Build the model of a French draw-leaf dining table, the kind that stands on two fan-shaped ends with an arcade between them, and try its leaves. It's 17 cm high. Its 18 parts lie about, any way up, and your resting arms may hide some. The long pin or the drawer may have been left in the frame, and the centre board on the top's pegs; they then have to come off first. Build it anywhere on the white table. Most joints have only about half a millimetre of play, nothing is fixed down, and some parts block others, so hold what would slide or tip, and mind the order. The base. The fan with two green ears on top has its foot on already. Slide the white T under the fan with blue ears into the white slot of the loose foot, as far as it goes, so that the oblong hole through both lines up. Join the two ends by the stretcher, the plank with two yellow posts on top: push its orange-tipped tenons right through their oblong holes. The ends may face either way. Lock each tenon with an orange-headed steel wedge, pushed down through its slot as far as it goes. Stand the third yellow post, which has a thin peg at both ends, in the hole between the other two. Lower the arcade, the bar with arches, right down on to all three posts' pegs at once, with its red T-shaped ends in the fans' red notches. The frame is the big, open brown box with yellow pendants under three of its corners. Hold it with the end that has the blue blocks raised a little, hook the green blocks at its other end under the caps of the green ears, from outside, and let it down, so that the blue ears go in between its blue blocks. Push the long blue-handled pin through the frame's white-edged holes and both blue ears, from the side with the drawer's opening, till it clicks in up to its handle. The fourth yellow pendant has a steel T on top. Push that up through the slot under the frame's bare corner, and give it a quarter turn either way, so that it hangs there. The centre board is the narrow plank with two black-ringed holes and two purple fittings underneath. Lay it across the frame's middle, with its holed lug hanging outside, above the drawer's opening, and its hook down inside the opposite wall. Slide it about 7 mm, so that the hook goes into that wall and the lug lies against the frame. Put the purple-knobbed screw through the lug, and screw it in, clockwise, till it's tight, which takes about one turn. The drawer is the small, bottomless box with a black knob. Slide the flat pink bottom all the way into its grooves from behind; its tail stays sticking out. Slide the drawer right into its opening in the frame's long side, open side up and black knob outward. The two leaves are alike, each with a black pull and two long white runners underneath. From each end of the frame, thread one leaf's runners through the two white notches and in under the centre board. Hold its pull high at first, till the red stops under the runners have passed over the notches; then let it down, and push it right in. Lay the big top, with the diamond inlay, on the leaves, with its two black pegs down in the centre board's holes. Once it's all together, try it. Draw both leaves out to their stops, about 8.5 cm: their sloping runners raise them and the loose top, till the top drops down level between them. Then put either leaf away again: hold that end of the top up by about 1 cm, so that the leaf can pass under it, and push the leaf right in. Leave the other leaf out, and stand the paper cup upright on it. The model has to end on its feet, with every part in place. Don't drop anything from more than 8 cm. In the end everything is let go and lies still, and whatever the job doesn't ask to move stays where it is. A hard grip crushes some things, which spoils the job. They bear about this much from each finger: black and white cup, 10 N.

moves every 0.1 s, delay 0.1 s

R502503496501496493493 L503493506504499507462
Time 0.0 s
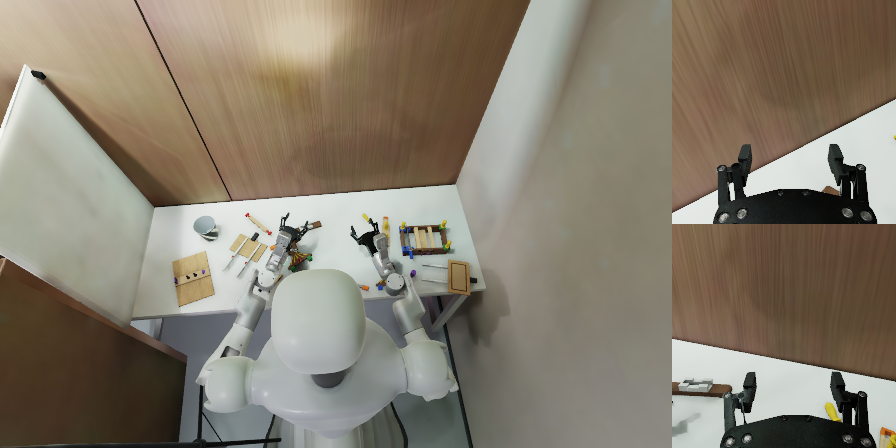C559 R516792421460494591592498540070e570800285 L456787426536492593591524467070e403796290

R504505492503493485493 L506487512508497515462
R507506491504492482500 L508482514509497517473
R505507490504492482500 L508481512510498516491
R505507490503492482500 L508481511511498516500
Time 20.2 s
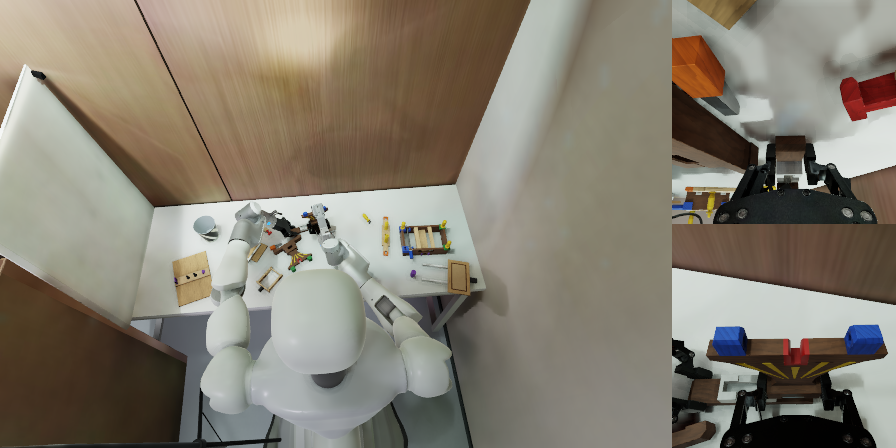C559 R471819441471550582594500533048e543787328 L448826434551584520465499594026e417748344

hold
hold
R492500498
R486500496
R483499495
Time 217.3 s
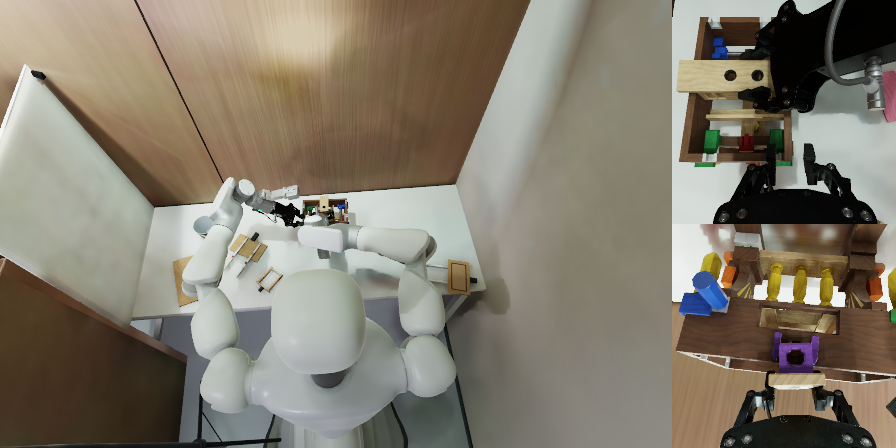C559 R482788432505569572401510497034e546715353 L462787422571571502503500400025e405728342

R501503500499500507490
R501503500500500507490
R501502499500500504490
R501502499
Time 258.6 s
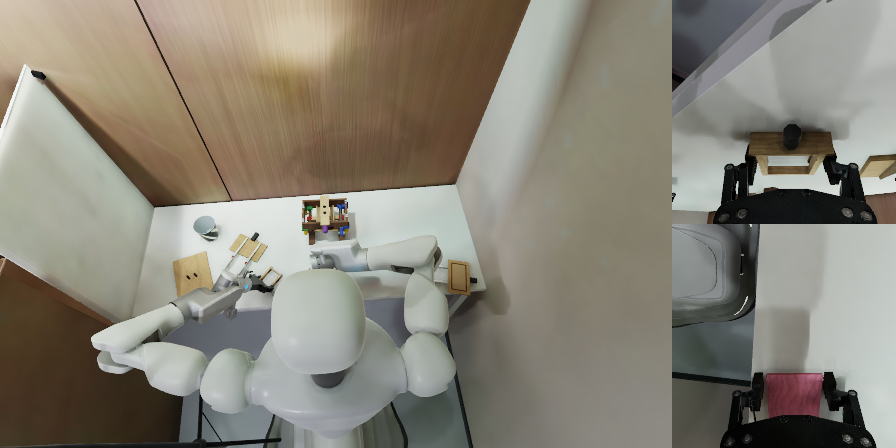C559 R484828367500600500478500598054e554730354 L424826376530587540420500560060e362729295

R500500500500500500460 L501501500500500500460
R500500500500500500460 L501501500500500500460
R500501500500500500460
R500498500 L501497499
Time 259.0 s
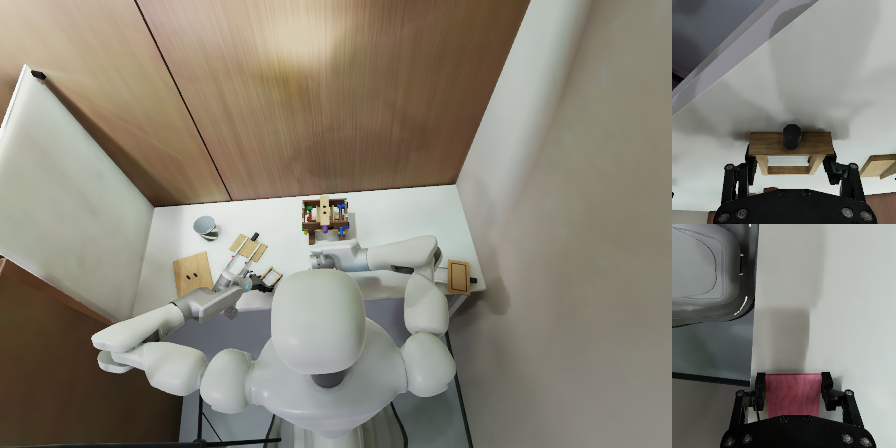C559 R484828367500600500478500598051e554730354 L424826377530587540420500560060e362729295

R500494500 L500494499
R500478500 L500478500
R500463501e501467497 L501462502
R499473503e500474498 L502471504
R501491504 L502488503
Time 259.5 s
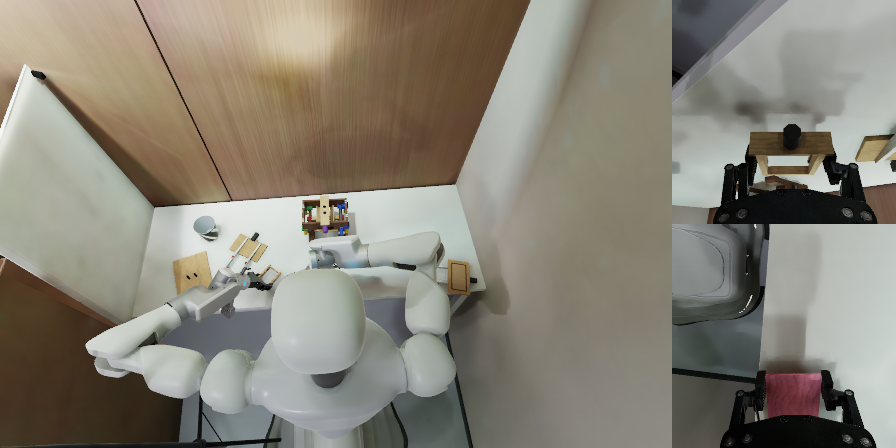C559 R484820366500600499478501598051e555724354 L424819376529588538420501560060e361728292

L501498500
L500498501
L500498501
L500498501
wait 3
R507498501500493500490 L514494504500507499490
R514496500500486500490 L528489508500515499490
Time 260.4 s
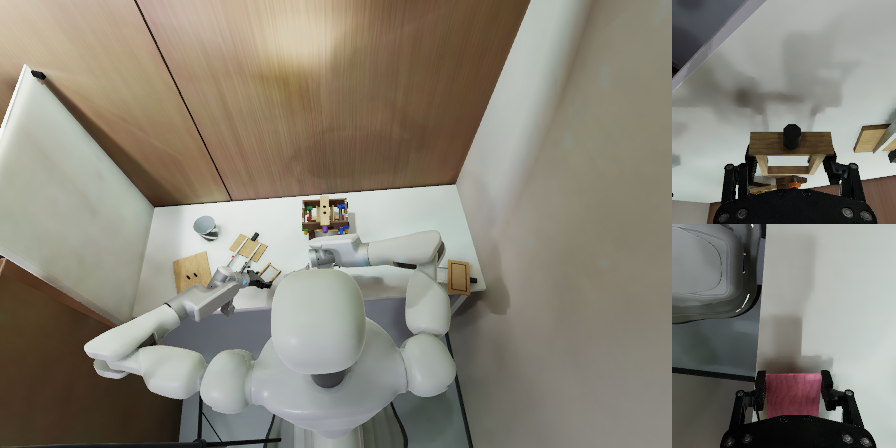C559 R484818367500600500476500597051e555721353 L425816376531587539421501561060e362727292

R514495502501489499490 L524490509501512500490
R514495502501488499490 L523490509501512501490
R515495501500484500490 L529489509500516500490
R514495502501489500490 L524490509501512500490
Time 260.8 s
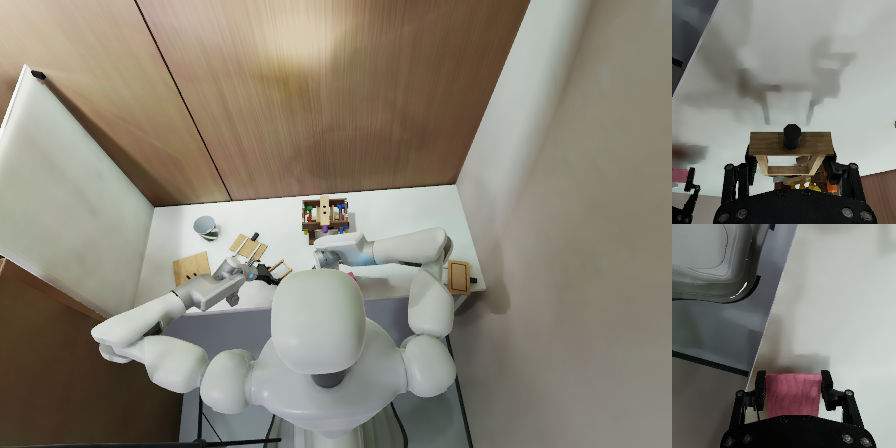C559 R489816367499600500457500590051e558715352 L436812379538587532435501576060e364724300

R513495502501489499490 L523490509501512500490
R514495501500485499490 L530489509500516500490
R512496502500489499490 L524490510501512500490
R512496502501488500490 L524490509501512500490
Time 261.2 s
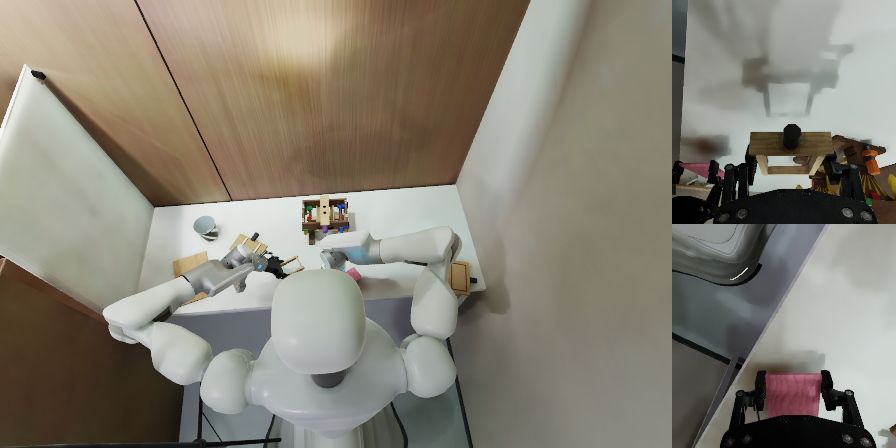C559 R494815367500600500442500581051e561710350 L445808382544587524449501586060e369721309

R512495502501484500490 L529489509500515500490
R511495503500489499490 L525490509501512500490
R509495503500489499490 L524491510501512500490
R510495504500485500490 L529489510500515500490
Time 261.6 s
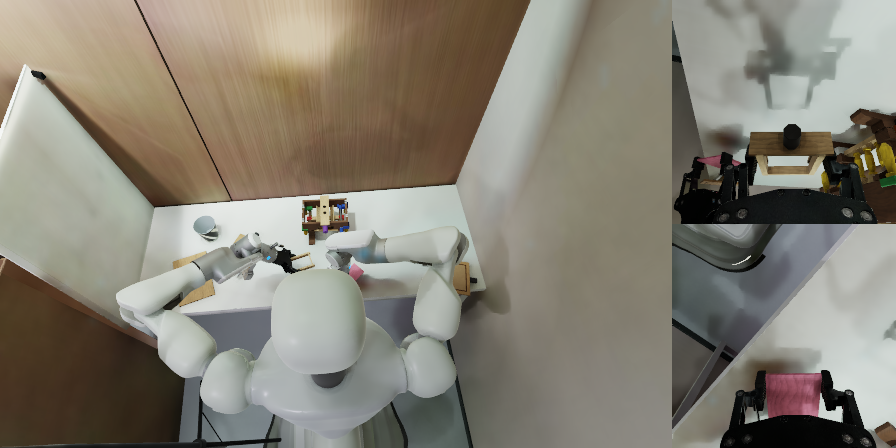C559 R498813368500600500426499568051e564707348 L456804386548586515467501595060e376718319

R509496504501489500490 L525490509501512500490
R508496505501488500490 L524490509501512500490e520499518
R508494504500483500490 L529489509500516500490
R507495505500489499490 L523493507501511500490
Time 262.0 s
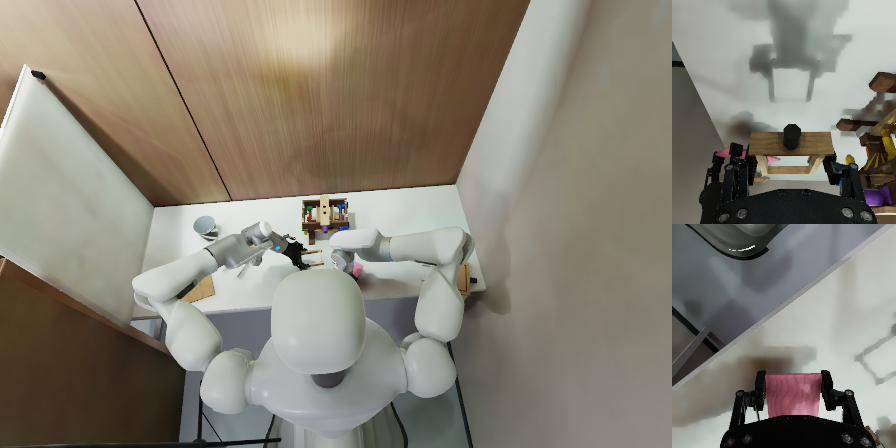C559 R501812369499600500416499554051e566705347 L465800389550587507484501599060e383716326

R506495506501489499490e507503499 L508499503501503500490
R507495506501483500490e508503498
R507495506500481500490
R508494508501481500490
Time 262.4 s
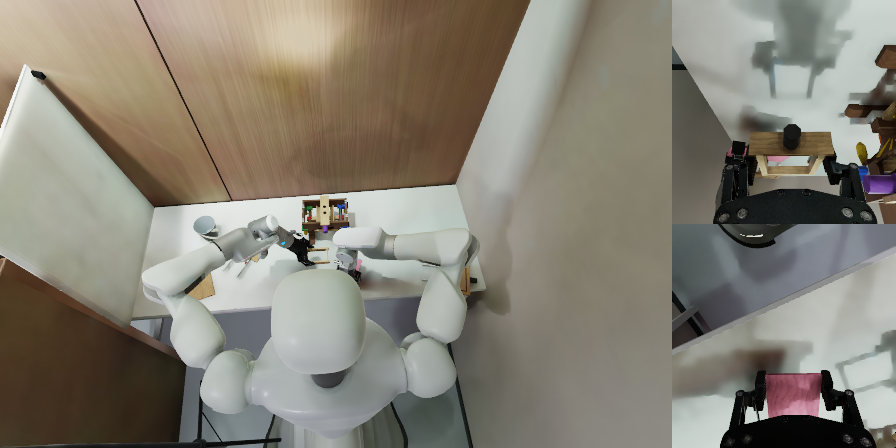C559 R504809371499600500405499530051e569704346 L470798391550586503493500600060e388715330

R508493508501482500490
R508493508501482500490
R507493509501481500490
R507493509501481500490
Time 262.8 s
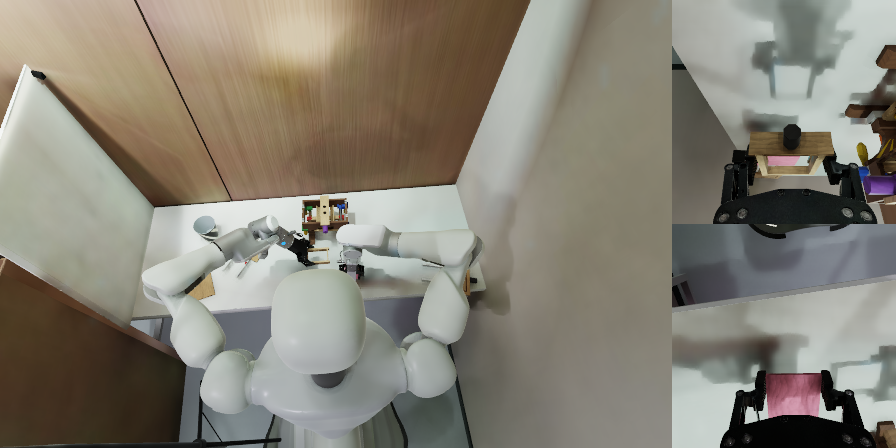C559 R507807373499600500400499501051e571703345 L471798391550586503493500600060e388715331

R507493508501482500490
R507493508501482500490e509506499
R507493508501481500490e509508499
R507494507500481500490
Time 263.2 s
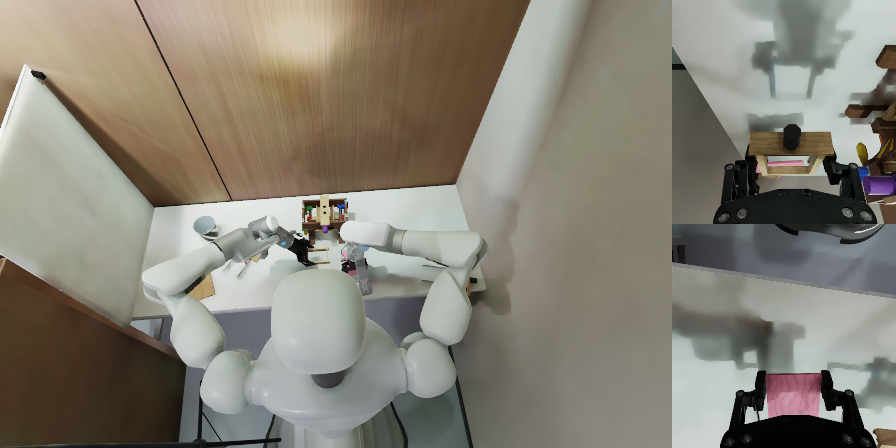C559 R510804376499600501404499473051e574704344 L471798391550586503493500600060e388715331

R506494507500481500490
R506494508501482500490
R506494507501482500490
R506494507500481500490
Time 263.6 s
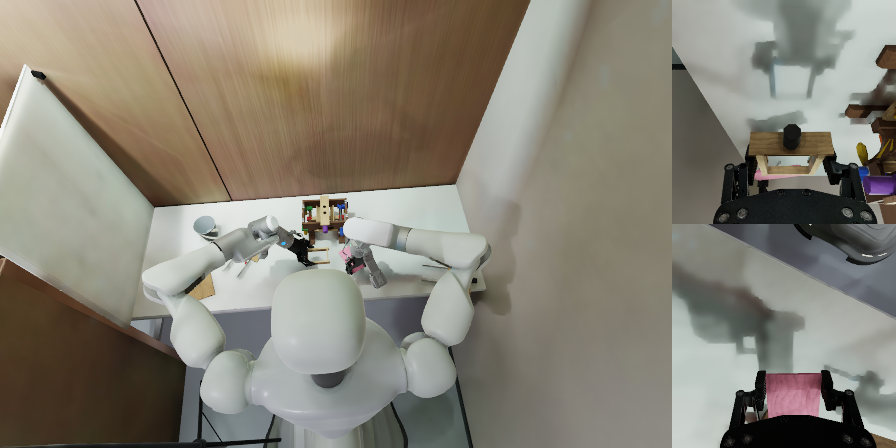C559 R513801379499600501416500446051e577706343 L471798391550586503493500600060e388715331

R506494507500481501490
R505494507500482501490
R504495507500482501490
R508492510501479498490e480462493
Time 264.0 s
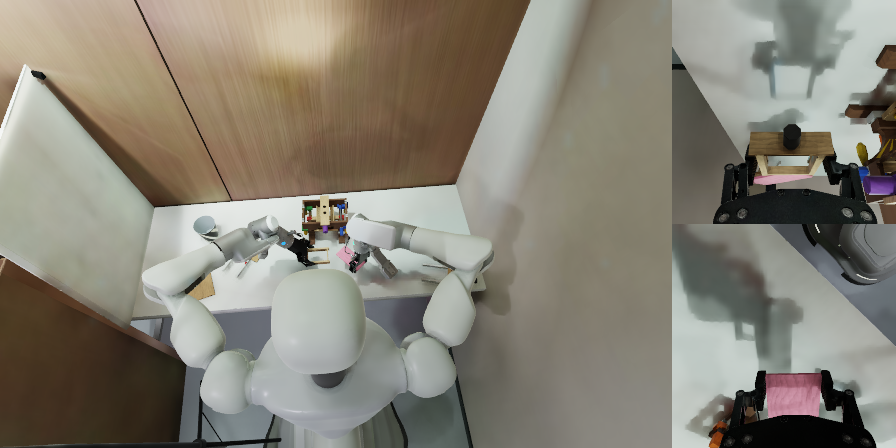C559 R514800381497600500433498426051e579708343 L471798391550586503493500600060e388715331

R508491511501477498490e487477496
R506491512501476498490e491486497
R503491512501477499490
R501492512501478499490
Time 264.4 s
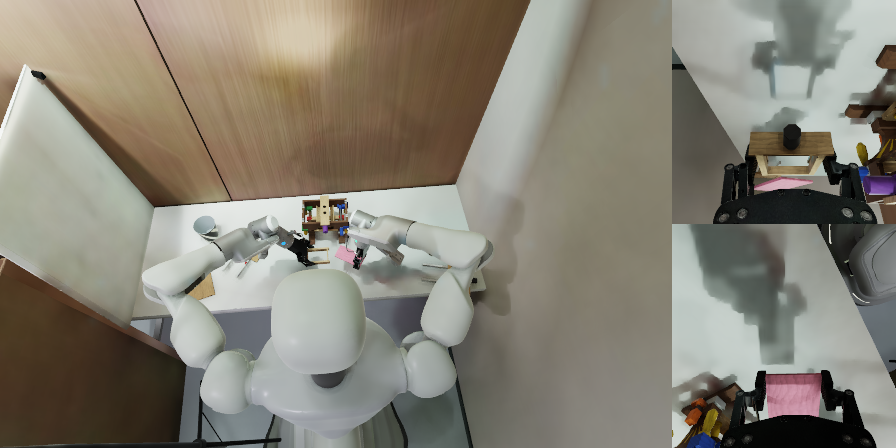C559 R515797384498600500458499409051e574699341 L471798391550586503493500600060e388715331

R499493513501480499490e482484499
R498493513501481499490e483487500
R498493514501481498490
R496493513501481499490
